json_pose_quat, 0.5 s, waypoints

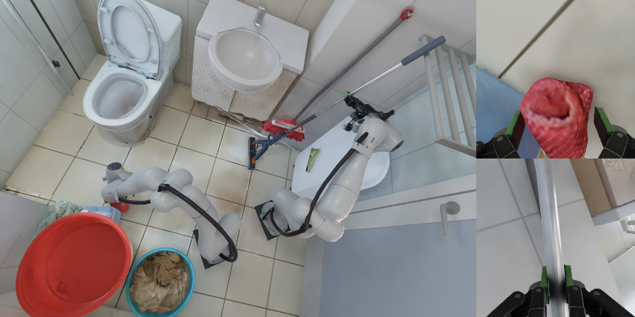R 391 -523 853, 96 -6 -29, 16 93 33, 21. L 430 693 41, -30 22 -93, 21 -93 -29, 88. Camera 27 414 1599, 26 -34 -90, -37 -90 24
{"right": {"position": [0.391, -0.523, 0.853], "rotation": [0.592, 0.166, 0.784, 0.086], "gripper": 0.021}, "left": {"position": [0.430, 0.693, 0.041], "rotation": [0.133, -0.973, -0.127, 0.137], "gripper": 0.088}}

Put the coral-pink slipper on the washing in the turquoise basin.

{"right": {"position": [0.393, -0.518, 0.842], "rotation": [0.584, 0.168, 0.789, 0.094], "gripper": 0.061}, "left": {"position": [0.431, 0.694, 0.040], "rotation": [0.137, -0.973, -0.127, 0.135], "gripper": 0.048}}
